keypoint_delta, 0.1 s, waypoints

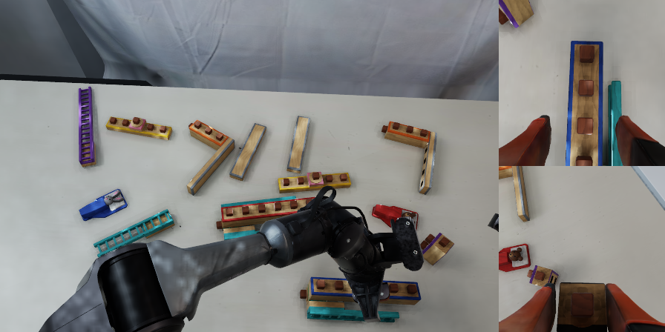R 408 525 216, 28 81 51, 84 5 -54, 31. L 216 660 206, 49 87 -5, -3 -4 -100, 46. Camera 758, 0 83 55, 100 0 0

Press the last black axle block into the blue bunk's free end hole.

R502500495533504480482498513 L501509498497502504500500495
